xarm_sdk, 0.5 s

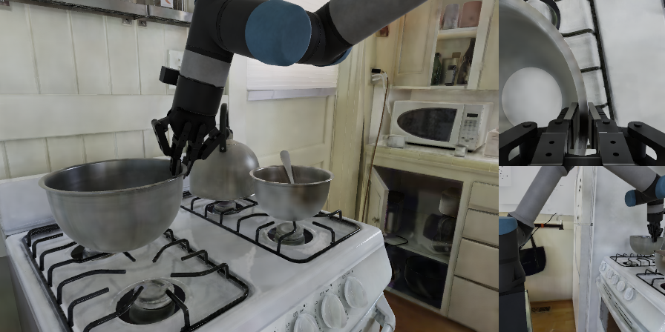R 759 -48 182, 29 8 -95, -46 -86 -21, 8. Camera 392 366 315, 47 -85 -23, -88 -48 0
arm.set_servo_cartesian([759.1, -47.6, 182.2, -167.4, -12.1, -31.0])
arm.set_gripper_position(81)

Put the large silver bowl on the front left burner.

arm.set_servo_cartesian([678.1, -16.0, 176.1, -167.3, -12.5, -31.0])
arm.set_gripper_position(0)
